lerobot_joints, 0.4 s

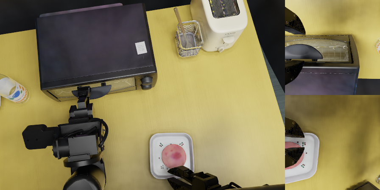R joints 35 -40 45 -123 37 27 11, 112 -30 63, 38 52 -77, 92 -19 33, 20. L joints 24 6 -13 -131 85 -10 66, 365 177 192, 58 -1 -81, 81 -6 58, 56. Camera 162 57 977, 24 -5 -97, -19 -98 0
{"right_j1.pos": 35.5, "right_j2.pos": -39.8, "right_j3.pos": 45.0, "right_j4.pos": -123.4, "right_j5.pos": 37.2, "right_j6.pos": 27.3, "right_j7.pos": 11.4, "right_grip.pos": 19, "left_j1.pos": 23.8, "left_j2.pos": 5.9, "left_j3.pos": -13.2, "left_j4.pos": -130.6, "left_j5.pos": 84.7, "left_j6.pos": -10.1, "left_j7.pos": 66.2, "left_grip.pos": 53}

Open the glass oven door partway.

{"right_j1.pos": 34.7, "right_j2.pos": -39.3, "right_j3.pos": 46.7, "right_j4.pos": -122.5, "right_j5.pos": 38.7, "right_j6.pos": 27.5, "right_j7.pos": 12.2, "right_grip.pos": 19, "left_j1.pos": 21.4, "left_j2.pos": 9.6, "left_j3.pos": -16.8, "left_j4.pos": -129.7, "left_j5.pos": 86.7, "left_j6.pos": -17.3, "left_j7.pos": 67.1, "left_grip.pos": 52}
